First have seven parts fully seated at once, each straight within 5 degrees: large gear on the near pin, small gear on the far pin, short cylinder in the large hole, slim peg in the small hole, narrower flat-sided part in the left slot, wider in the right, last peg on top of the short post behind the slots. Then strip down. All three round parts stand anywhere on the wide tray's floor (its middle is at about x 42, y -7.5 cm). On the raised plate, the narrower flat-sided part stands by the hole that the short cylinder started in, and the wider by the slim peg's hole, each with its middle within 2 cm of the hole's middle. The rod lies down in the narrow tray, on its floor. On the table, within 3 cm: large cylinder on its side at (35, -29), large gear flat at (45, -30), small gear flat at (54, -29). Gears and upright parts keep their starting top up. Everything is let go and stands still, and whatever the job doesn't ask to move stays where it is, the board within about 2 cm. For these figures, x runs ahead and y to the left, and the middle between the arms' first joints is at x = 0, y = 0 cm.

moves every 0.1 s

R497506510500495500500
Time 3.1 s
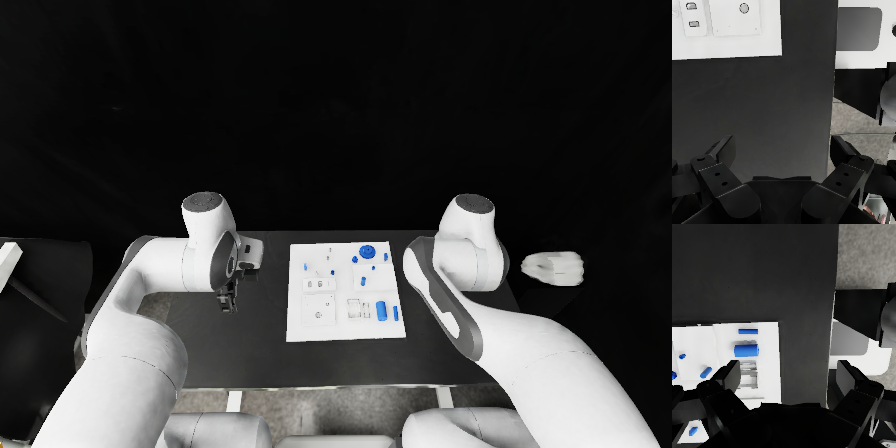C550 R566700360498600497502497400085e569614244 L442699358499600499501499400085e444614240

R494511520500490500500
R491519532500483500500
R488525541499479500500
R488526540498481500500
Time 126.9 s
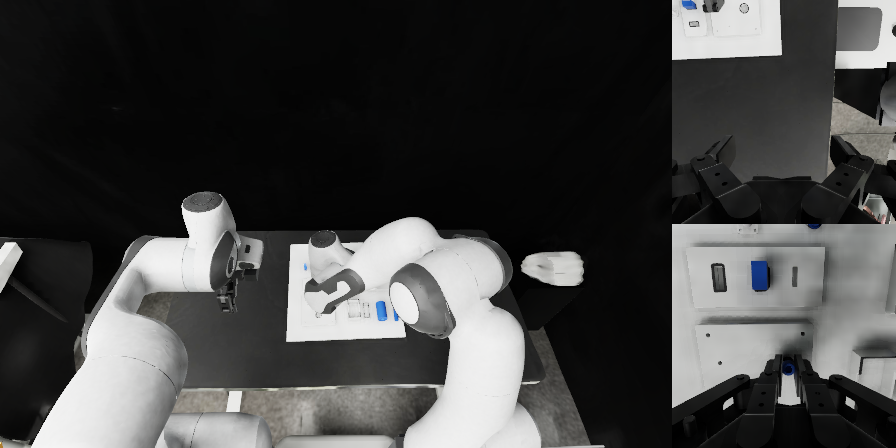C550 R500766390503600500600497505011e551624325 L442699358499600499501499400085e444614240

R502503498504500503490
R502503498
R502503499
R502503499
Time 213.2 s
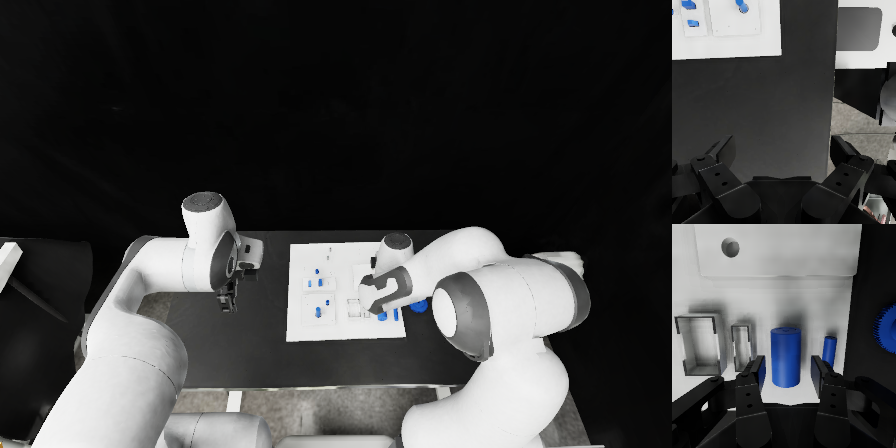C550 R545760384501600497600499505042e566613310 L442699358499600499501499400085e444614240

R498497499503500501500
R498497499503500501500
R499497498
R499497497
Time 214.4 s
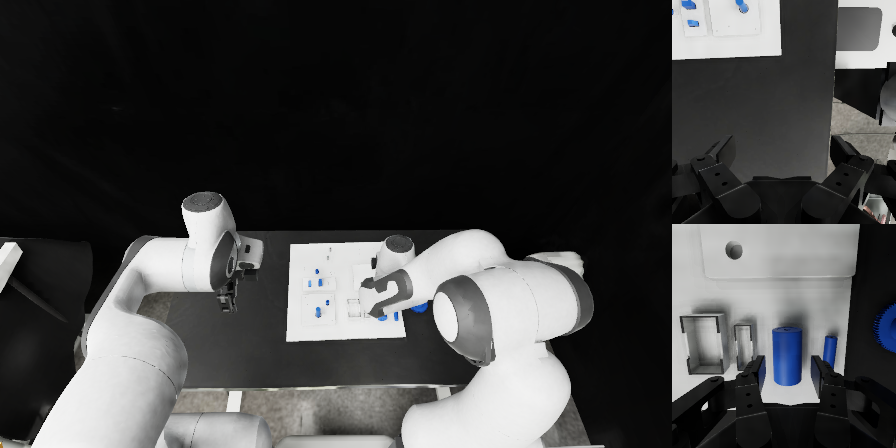C550 R545759383500600501600500504042e566612308 L442699358499600499501499400085e444614240

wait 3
R500507500
R500512499
R500516499
R500518501
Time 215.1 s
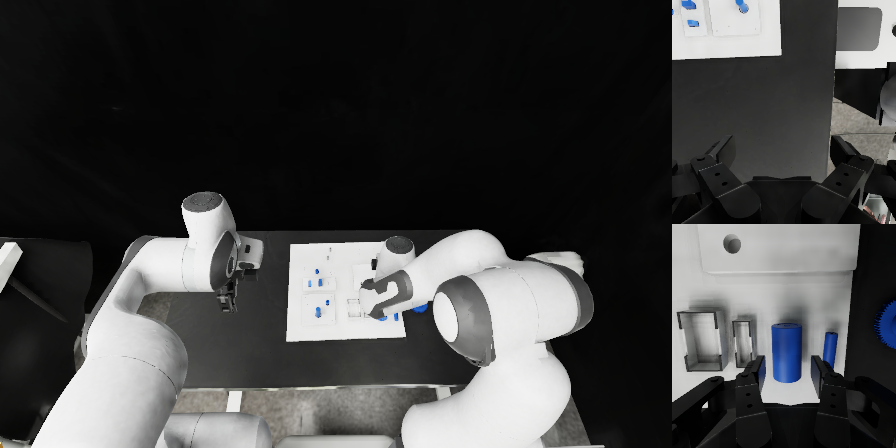C550 R545760382500600500600500504042e566612308 L442699358499600499501499400085e444614240

R499516503
R499518505
R500518505
R500518506
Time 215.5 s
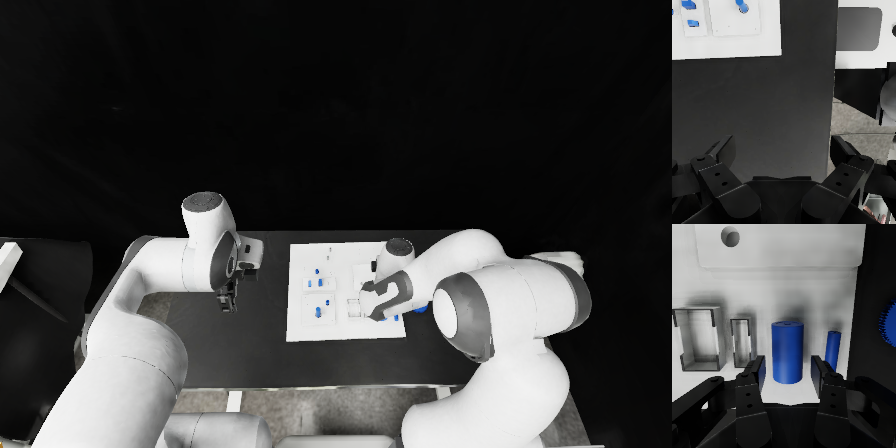C550 R545762382500600499600500505042e566613310 L442699358499600499501499400085e444614240

R500519506
R499519506
R498516506
R498514506
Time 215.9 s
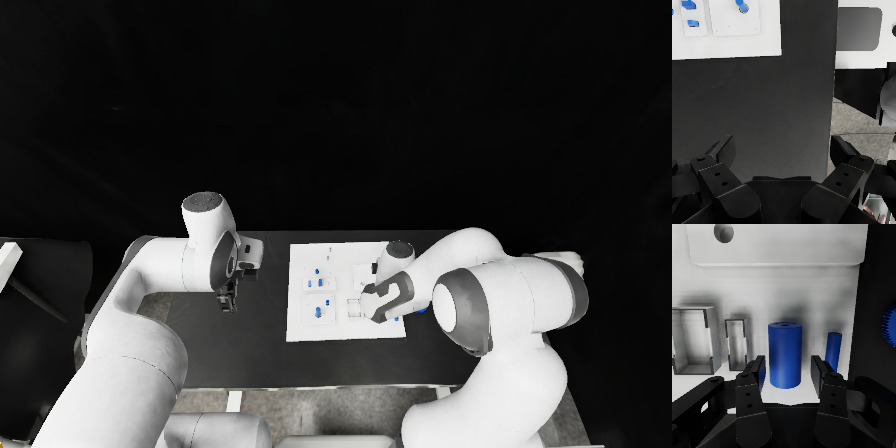C550 R545764381500600499600500505042e566614312 L442699358499600499501499400085e444614240

R497512506
R497510507
R497510507
R497510507
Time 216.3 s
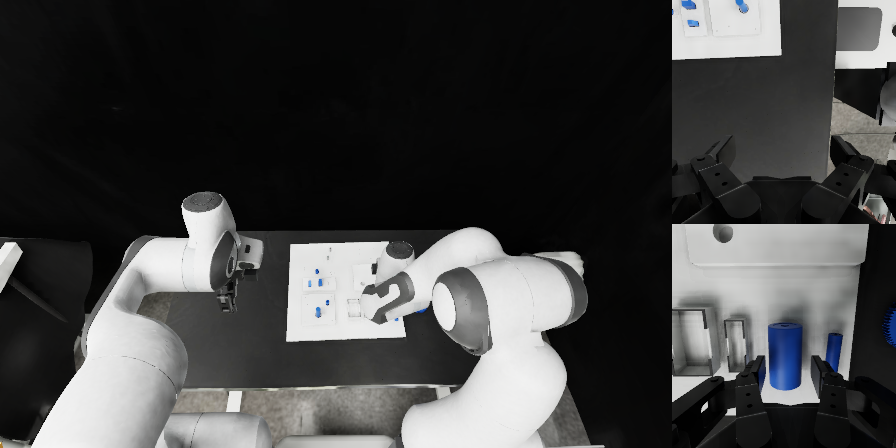C550 R545765382500600500600500505042e566614313 L442699358499600499501499400085e444614240

R497509506
R498508506
R499504505
R500501504
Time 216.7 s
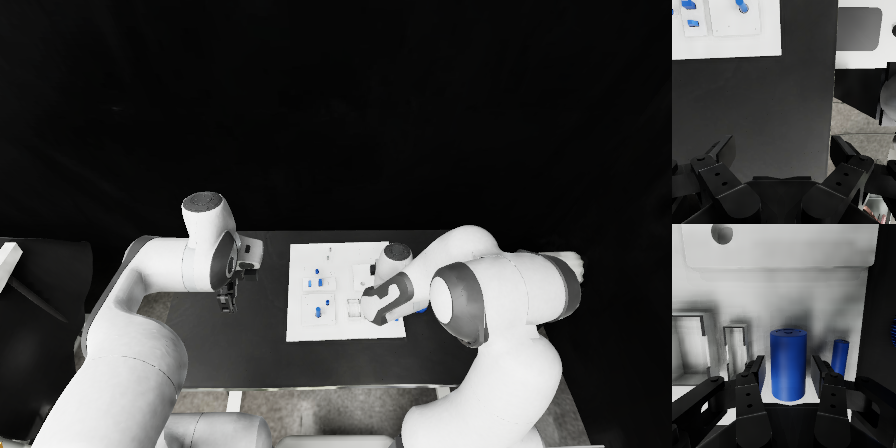C550 R545768383500600500600500505042e566616315 L442699358499600499501499400085e444614240

R500499502
R500497500
R501497499
R501498498
R501498498
R501498498
R501498498
R501498498
R501498498
R501498498
R501498498
R501498498
R501498498
R501498498
R501498498
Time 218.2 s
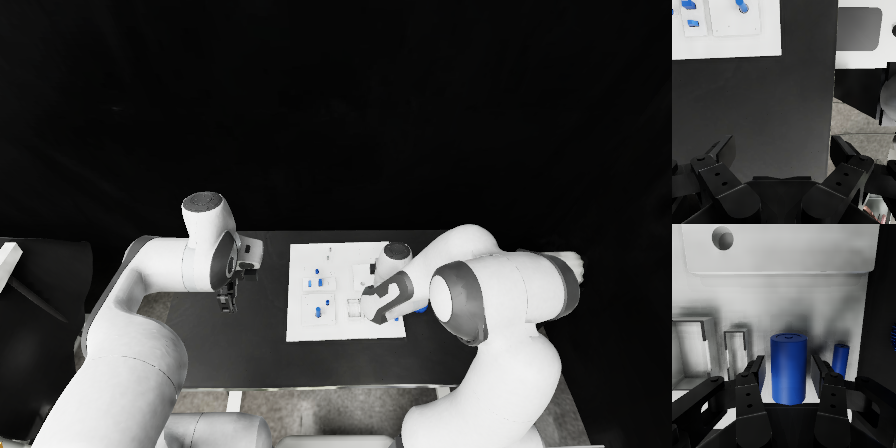C550 R545768383500600500600500505042e567616316 L442699358499600499501499400085e444614240

R501498498500500499460
R500499498500500499460
R500499498500500499460
R500500498500500500470
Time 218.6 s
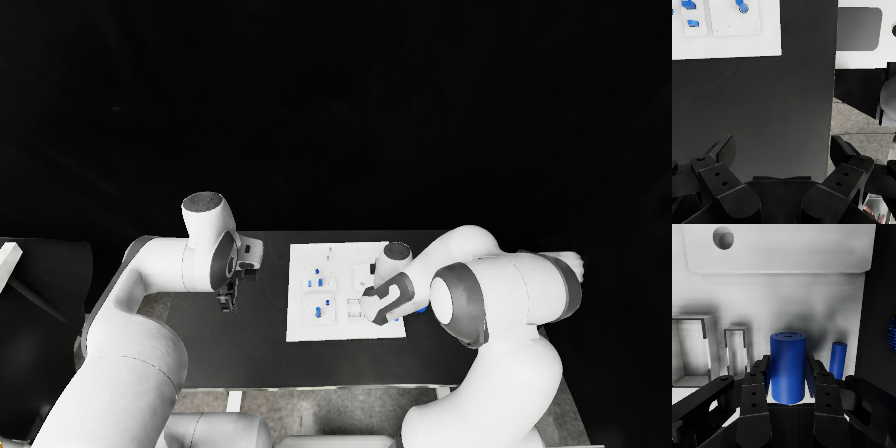C550 R545767383501600500600499505031e566615315 L442699358499600499501499400085e444614240

R500501499500500500470
R500501500500500500470
R500500501
R499500502
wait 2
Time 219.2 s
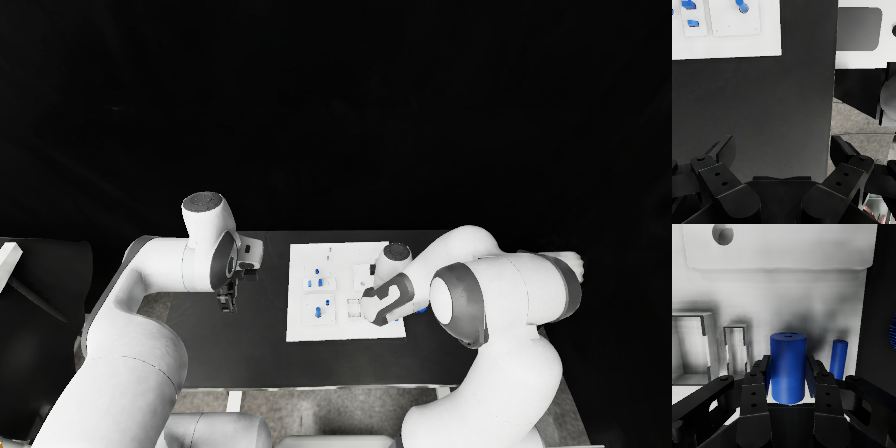C550 R545767383501600500600499505031e566615315 L442699358499600499501499400085e444614240

R500496502
R500492502
R500484502
R500476501
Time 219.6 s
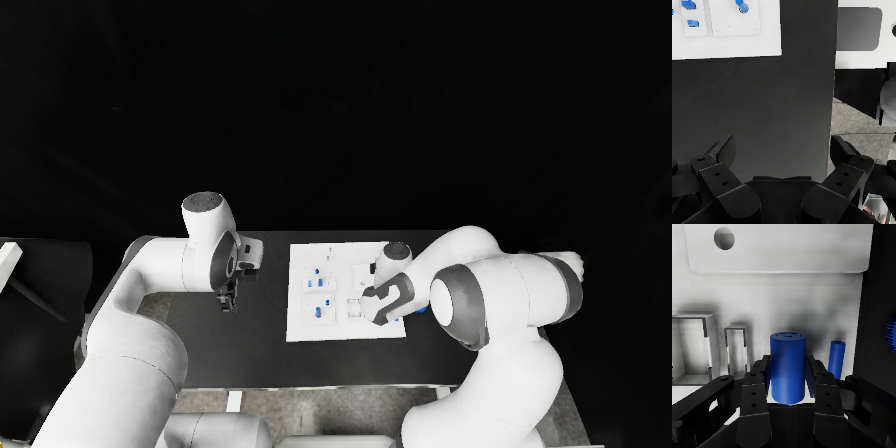C550 R545765383501600501600499505031e566615313 L442699358499600499501499400085e444614240

R507469495
R513465490
R526473481
R537483474
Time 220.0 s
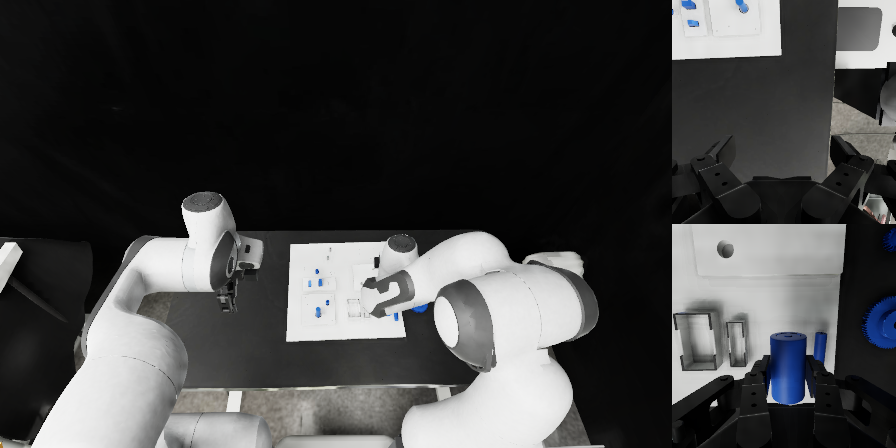C550 R548757382502600501600498504031e565611305 L442699358499600499501499400085e444614240

R539492471
R541498469
R541499471
R538499475
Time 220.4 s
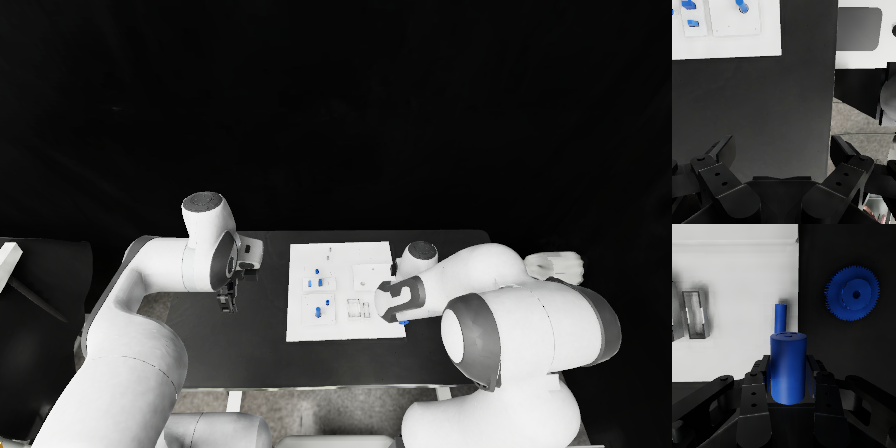C550 R561756374502600499600498504031e566609297 L442699358499600499501499400085e444614240

R539500476
R540502476
R536503478
R527512483
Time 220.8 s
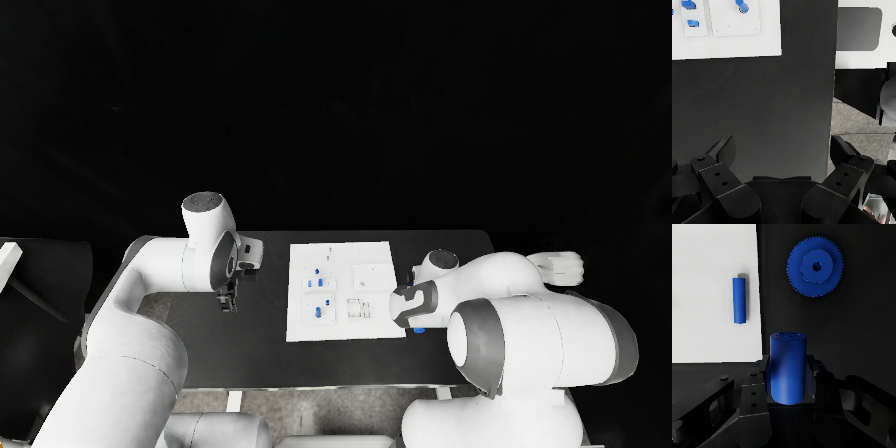C550 R572757368502600499600498504031e568608294 L442699358499600499501499400085e444614240

R518518490
R510522494501499502490
R506522498
R505524501
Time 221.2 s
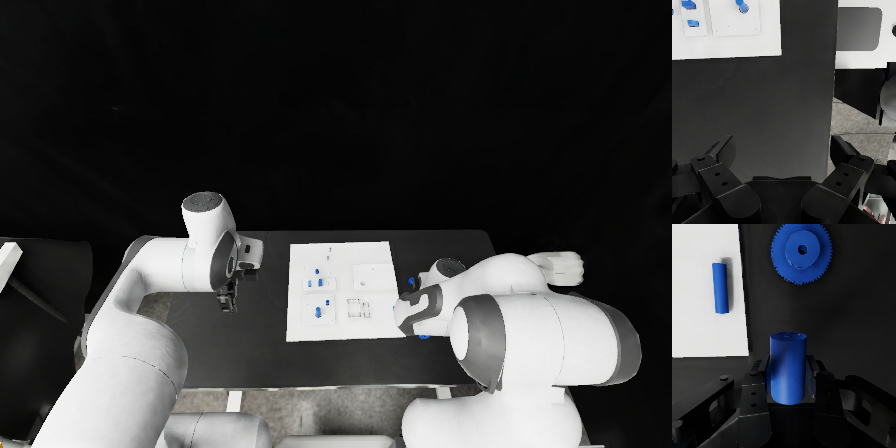C550 R575760365501600500600499503031e569608295 L442699358499600499501499400085e444614240

R504524503
R504523503
R504519504
R504517504
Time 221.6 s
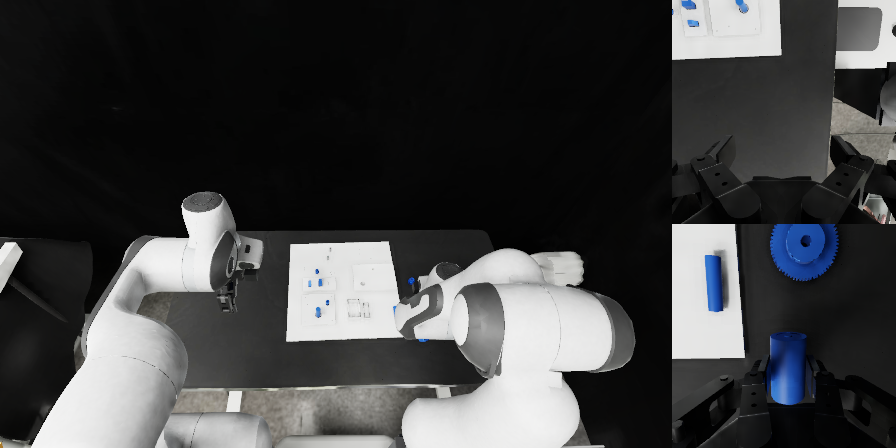C550 R575764365501600500600499504031e570609299 L442699358499600499501499400085e444614240

R504517505
R503516506
R503517506
R502516506
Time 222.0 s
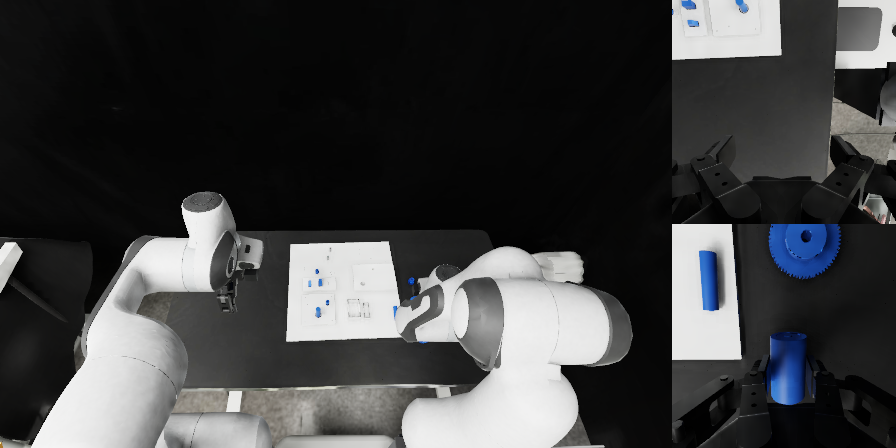C550 R575766364501600500600499505031e571610302 L442699358499600499501499400085e444614240

R502515507
R502513507
R502511508
R502510508
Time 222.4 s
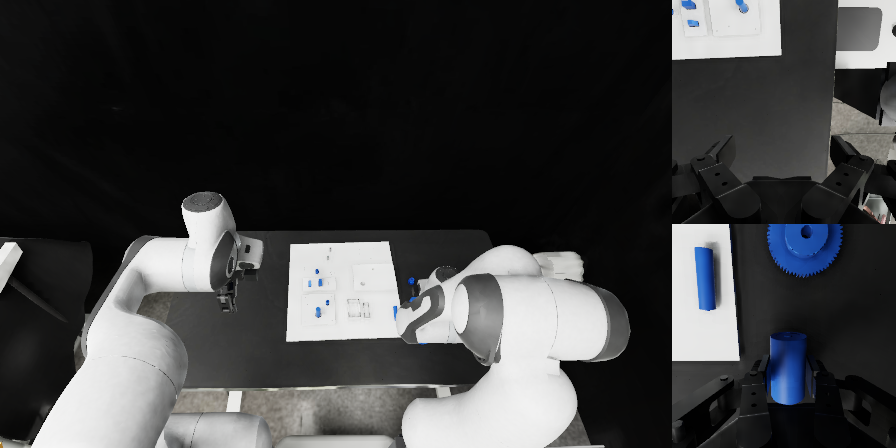C550 R576767364501600499600499505031e572611303 L442699358499600499501499400085e444614240

R502509508
R502509508
R502509506
R501507504
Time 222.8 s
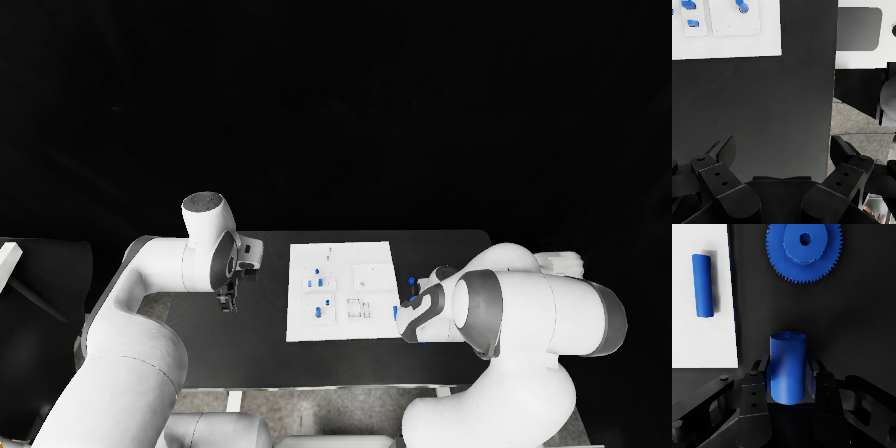C550 R576769366501600500600499505031e572611305 L442699358499600499501499400085e444614240

R501505502
R500503500
R499503499
R499503499
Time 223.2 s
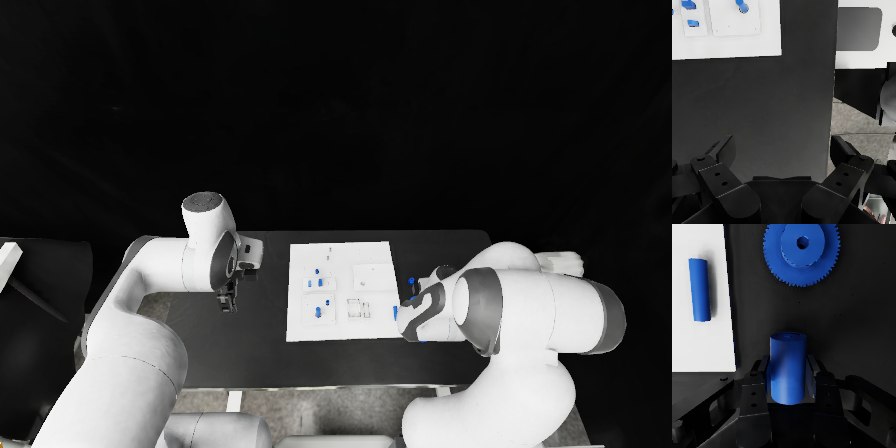C550 R576769366500600500600500504031e573612306 L442699358499600499501499400085e444614240

R499501499500500500514
R499500499500500500513
R499499499500500500513
R499498499500500500507
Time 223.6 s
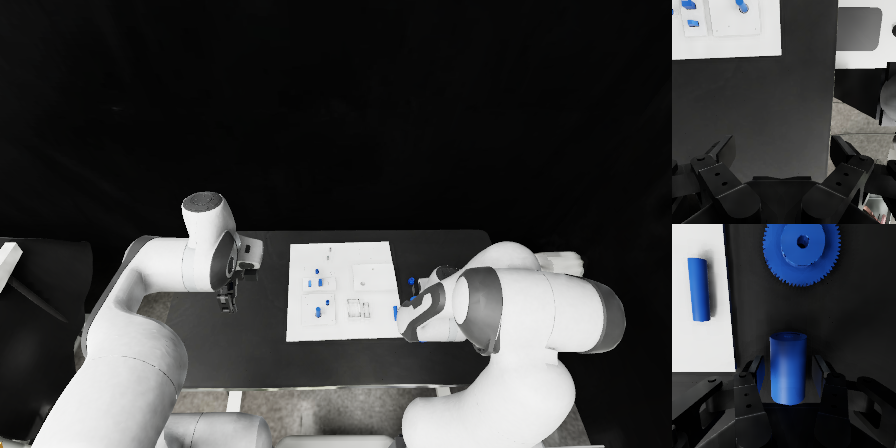C550 R576769366500600500600500504044e573612307 L442699358499600499501499400085e444614240

R499495499
R498492498
R498484497
R498476497
R498465496
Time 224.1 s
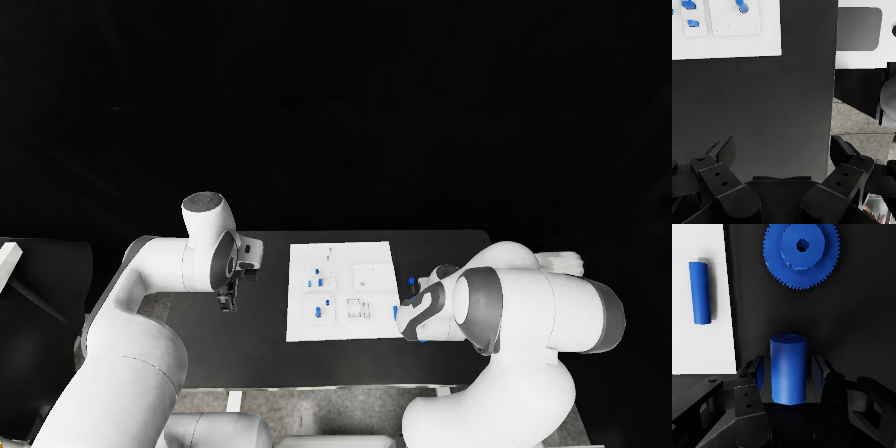C550 R576768367500600500600500504044e573612306 L442699358499600499501499400085e444614240

R499456495
R492457501
R484463506
R472473514500498500488
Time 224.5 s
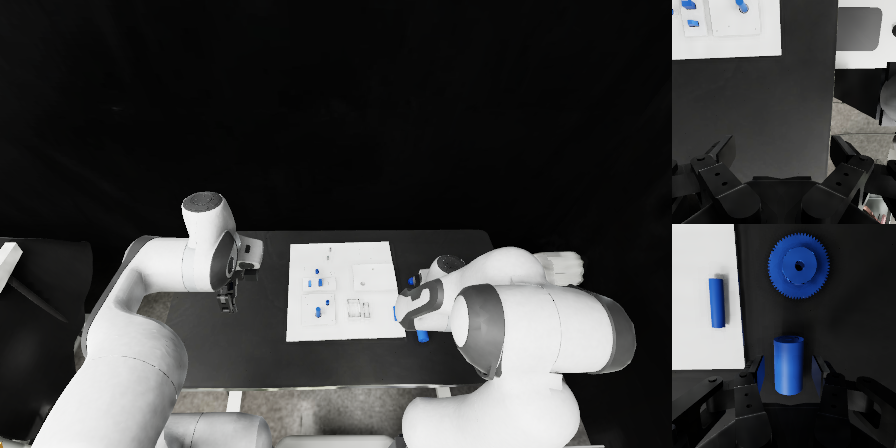C550 R575760370501600501600499504043e570609299 L442699358499600499501499400085e444614240

R463482520500499501488
R464488519499500501488
R464493520
R467498518
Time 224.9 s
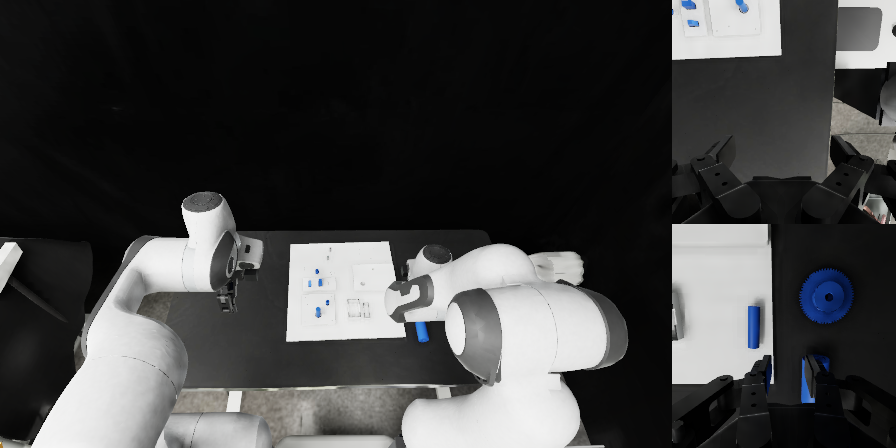C550 R566757377501600502600499505031e568609299 L442699358499600499501499400085e444614240

R470501517
R476502513
R481506509
R486508505
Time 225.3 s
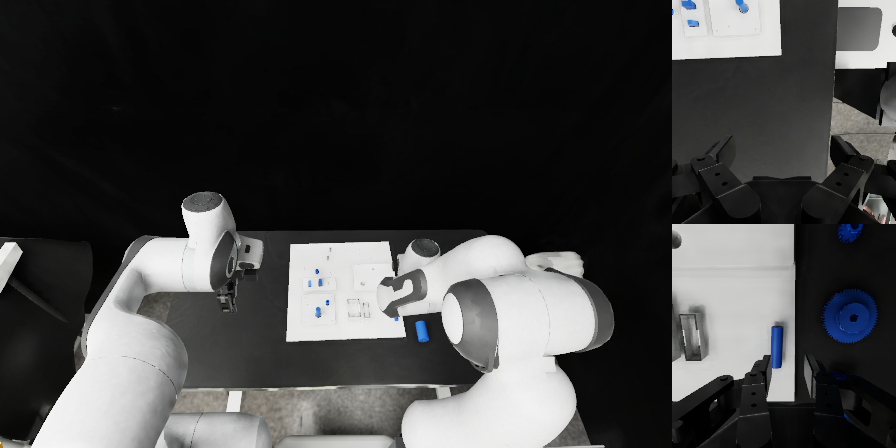C550 R560759381500600502600500504031e568611304 L442699358499600499501499400085e444614240

R489508502
R490507501
R491506501
R492503501
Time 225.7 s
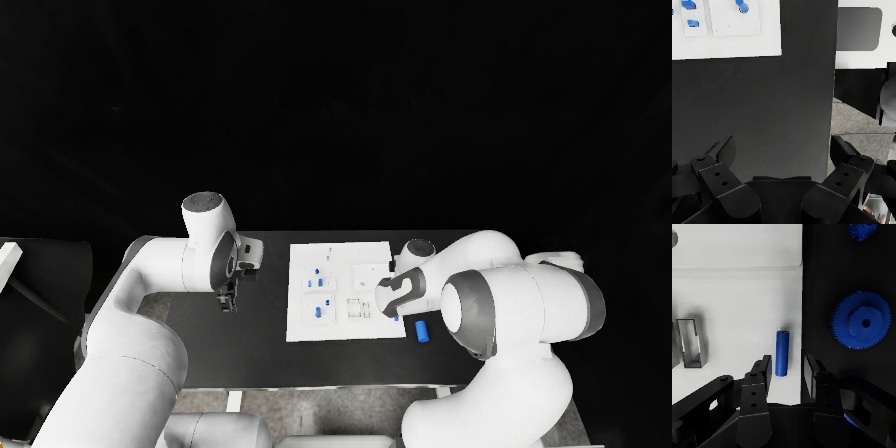C550 R558762382500600500600500504031e569613309 L442699358499600499501499400085e444614240

R493504501
R494504500
R495503499
R496501499
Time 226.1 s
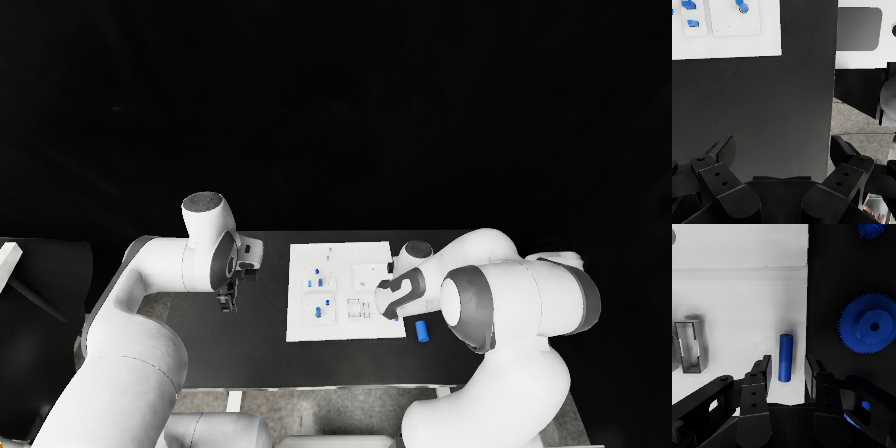C550 R558765382500600500600500504031e569614311 L442699358499600499501499400085e444614240

R497498499
R497496499
R497495499
R497495499
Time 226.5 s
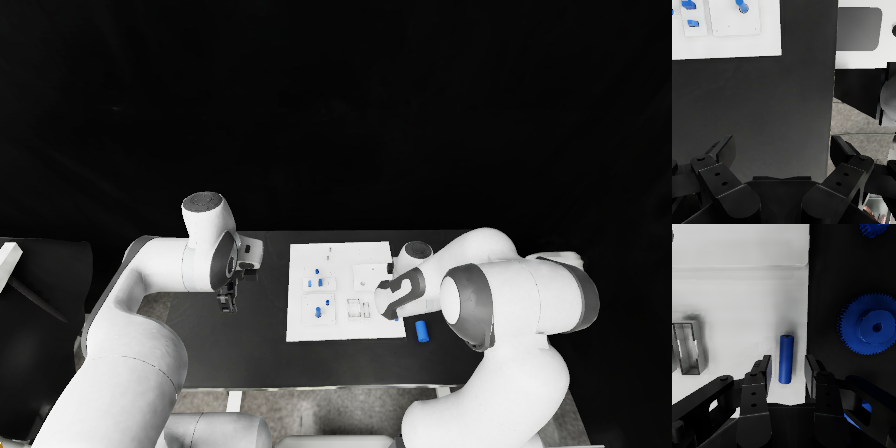C550 R557765382500600500600500504031e569614312 L442699358499600499501499400085e444614240

R497495499
R498495499
R500495499
R502495498
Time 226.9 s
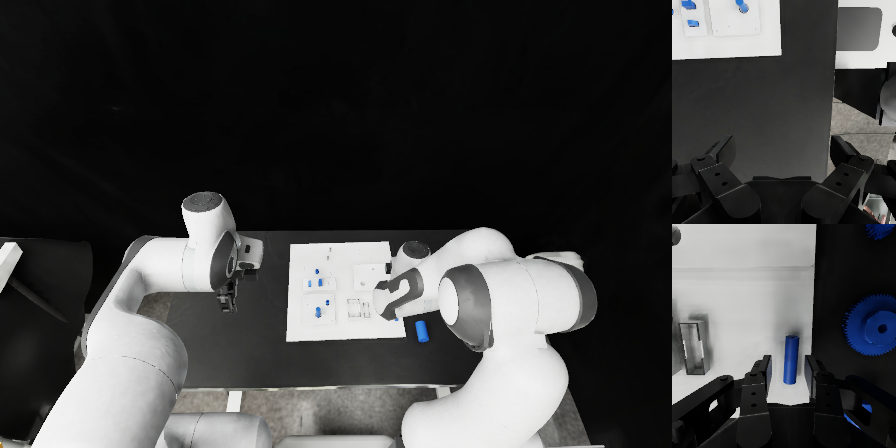C550 R556765383500600500600500505031e569614312 L442699358499600499501499400085e444614240

R502495498
R502496498
R501497497
R501498496
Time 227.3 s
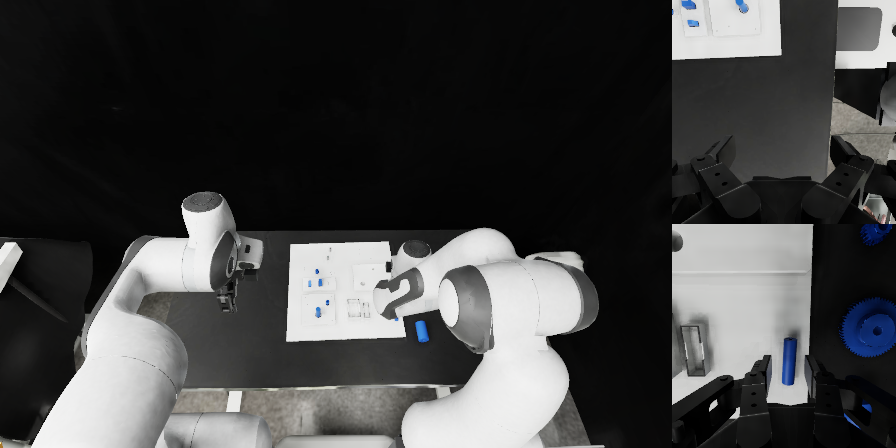C550 R557764383500600501600500505031e569614311 L442699358499600499501499400085e444614240

R501500495
R501500495
R500500496
R500500498
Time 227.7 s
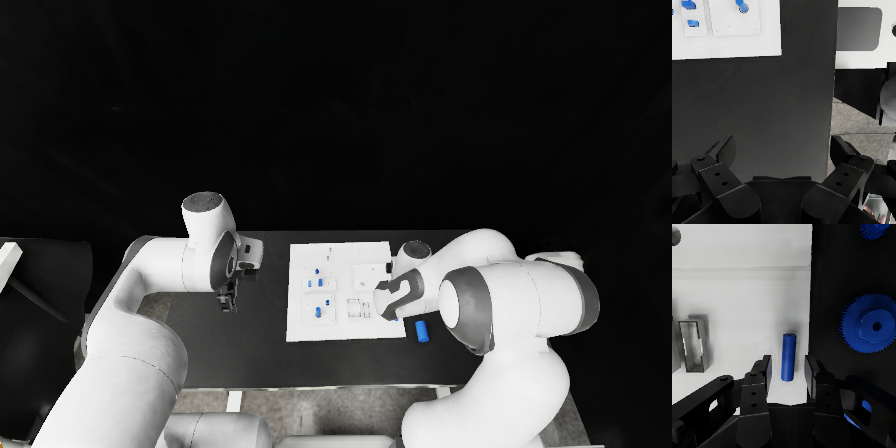C550 R557764382500600500600500505031e569613311 L442699358499600499501499400085e444614240

hold
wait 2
R500503500500502500500
R500506500500503500500
R500509501500504500500
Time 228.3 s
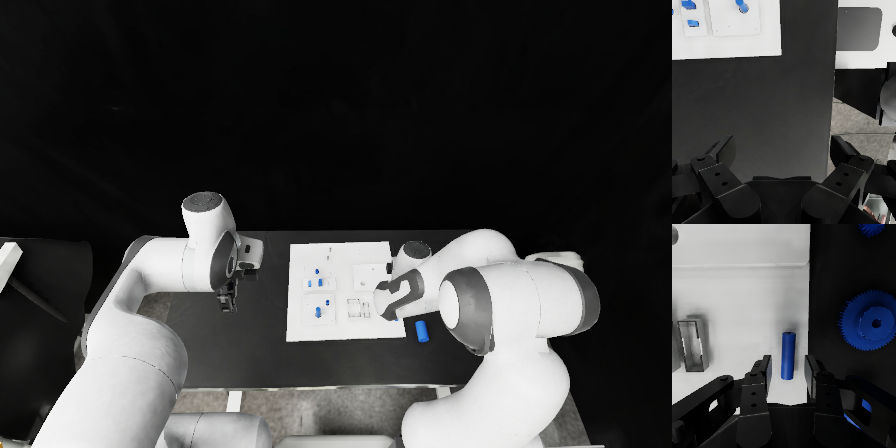C550 R557764382501600500600499503031e569613310 L442699358499600499501499400085e444614240

R500511501500504500500
R500512502501504500500
R499513503
R498514504
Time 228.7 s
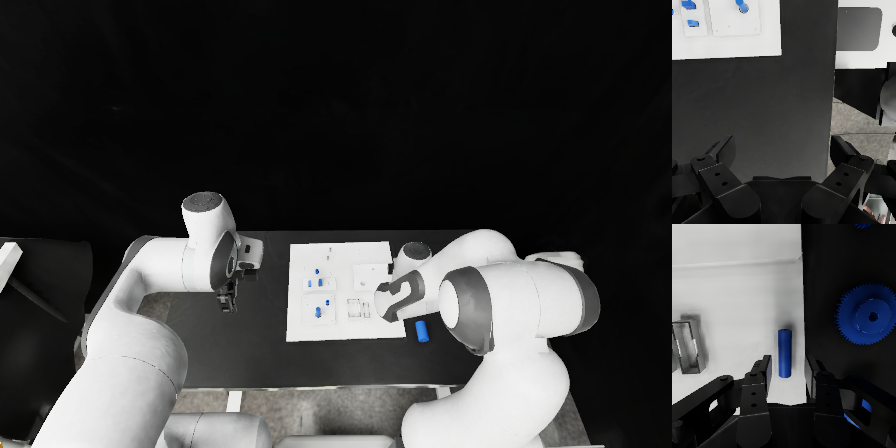C550 R558765381501600500600499499031e569613311 L442699358499600499501499400085e444614240

R498514505
R497513505
R497513505
R497512505
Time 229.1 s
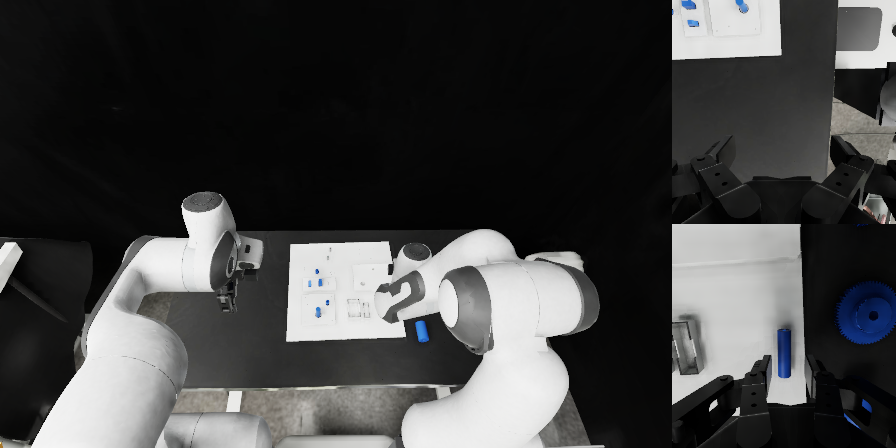C550 R558765381502600500600498499031e569614311 L442699358499600499501499400085e444614240

R497511505
R497511504
R498508504
R499504504
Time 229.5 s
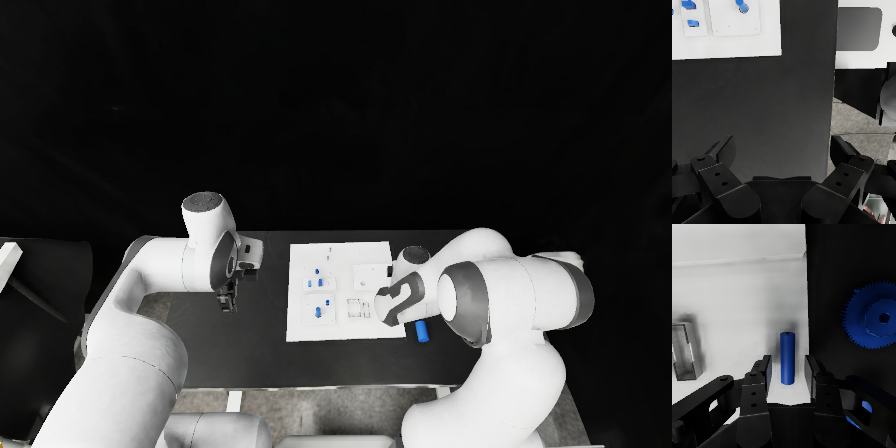C550 R557768381501600500600499499031e569615314 L442699358499600499501499400085e444614240

R500500505
R500498505
R501497503
R501498501
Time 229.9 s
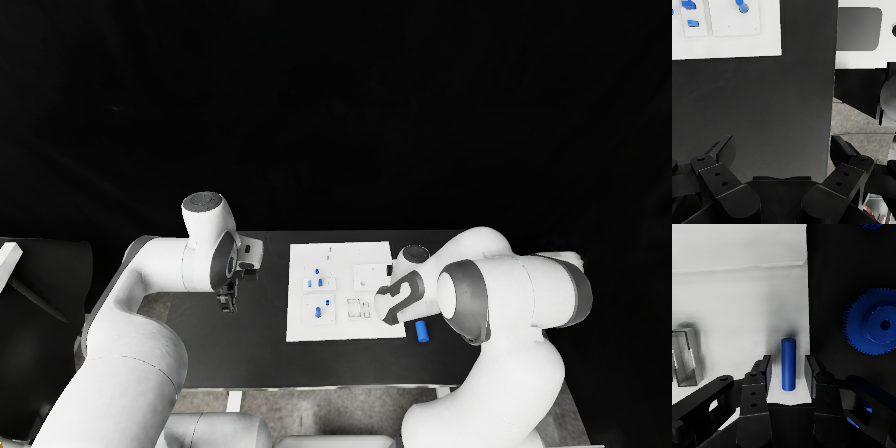C550 R557768383500600501600500499031e569615315 L442699358499600499501499400085e444614240

hold
R501499498
R501499498
R501499498
R501499498
R501499498
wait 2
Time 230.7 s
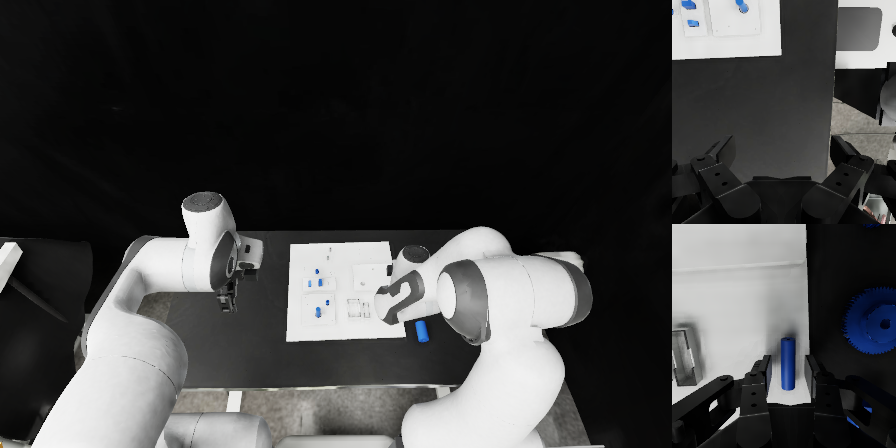C550 R557768382500600501600500499031e569615315 L442699358499600499501499400085e444614240

hold
hold
R500498500500500500469
R500498500500500500469
R500498500500500500471
